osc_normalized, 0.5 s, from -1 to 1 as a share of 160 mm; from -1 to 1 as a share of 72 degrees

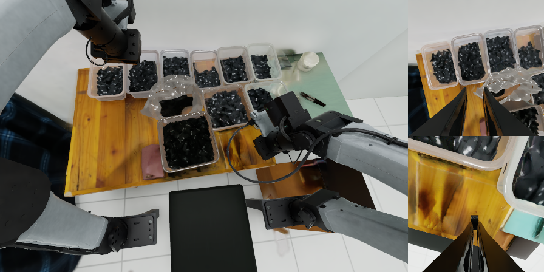R 208 -183 34, 17 8 -98, 39 -92 0, 11. L 443 185 184, 40 -5 -91, -14 -99 -1, 29. Camera 83 44 548, 32 -9 -94, -10 -99 6

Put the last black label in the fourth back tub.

[0.606, 0.298, 0.429, 0.023, -0.065, -0.037, 1.00, 0.000, 0.000, 0.000, 0.000, 0.000, 0.000, 0.40]
